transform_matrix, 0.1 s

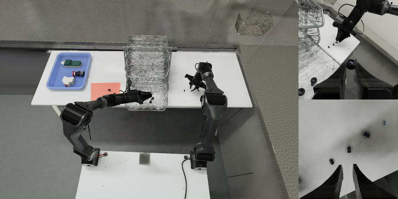R 435 -302 61, 3 6 -100, -58 -81 -7, 16. L 306 -18 179, 29 -94 -20, -75 -35 56, 14. Camera -161 -27 978, 48 1 -88, 3 -100 0
right matrix: 0.813 -0.581 0.034 0.435 -0.582 -0.811 0.059 -0.302 -0.007 -0.068 -0.998 0.061; gripper: 0.016
left matrix: 0.596 -0.748 0.292 0.306 0.017 -0.352 -0.936 -0.018 0.803 0.562 -0.197 0.179; gripper: 0.014

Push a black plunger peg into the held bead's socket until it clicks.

right matrix: 0.761 -0.646 0.063 0.454 -0.646 -0.763 -0.027 -0.322 0.065 -0.020 -0.998 0.051; gripper: 0.015
left matrix: 0.595 -0.749 0.291 0.306 0.015 -0.351 -0.936 -0.018 0.803 0.562 -0.198 0.179; gripper: 0.000
